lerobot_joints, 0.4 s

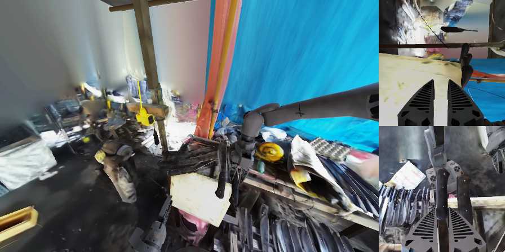R joints 66 -53 -138 -102 9 30 63, 409 -218 28, -20 9 -98, 39 92 1, 29. L joints 99 8 7 -99 -87 3 -37, 368 129 -82, 96 -26 -7, 7 -2 100, 37. Base. Camera 57 24 563, 87 0 -50, 0 -100 0
{"right_j1.pos": 65.6, "right_j2.pos": -53.2, "right_j3.pos": -138.2, "right_j4.pos": -101.8, "right_j5.pos": 8.7, "right_j6.pos": 30.5, "right_j7.pos": 63.1, "right_grip.pos": 24, "left_j1.pos": 98.7, "left_j2.pos": 8.4, "left_j3.pos": 7.3, "left_j4.pos": -98.8, "left_j5.pos": -87.3, "left_j6.pos": 2.9, "left_j7.pos": -36.7, "left_grip.pos": 31, "forward.pos": 0.0, "left.pos": 0.0, "turn_left.pos": 0.0}

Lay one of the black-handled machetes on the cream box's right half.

{"right_j1.pos": 67.3, "right_j2.pos": -51.1, "right_j3.pos": -141.8, "right_j4.pos": -101.6, "right_j5.pos": 9.0, "right_j6.pos": 30.5, "right_j7.pos": 60.2, "right_grip.pos": 33, "left_j1.pos": 99.8, "left_j2.pos": 12.3, "left_j3.pos": 4.8, "left_j4.pos": -104.0, "left_j5.pos": -89.9, "left_j6.pos": 7.1, "left_j7.pos": -33.5, "left_grip.pos": 32, "forward.pos": 0.0, "left.pos": 0.0, "turn_left.pos": 0.0}
